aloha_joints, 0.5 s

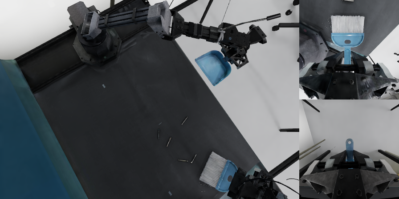R joints 51 64 -55 10 71 -42, -502 -88 -11, -22 -1 -97, -1 100 -1, 22. L joints -62 -20 52 4 57 -94, -177 357 97, 3 -5 -100, -86 -50 0, 24. Camera 11 9 792, -10 -15 -98, -85 53 0
[-1.073, -0.345, 0.913, 0.068, 1.002, -1.634, 0.36, 0.888, 1.118, -0.963, 0.167, 1.243, -0.739, 0.33]

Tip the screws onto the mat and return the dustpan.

[-1.073, -0.345, 0.913, 0.068, 1.002, -1.634, 0.00, 0.888, 1.162, -0.984, 0.120, 1.264, -0.726, 0.00]
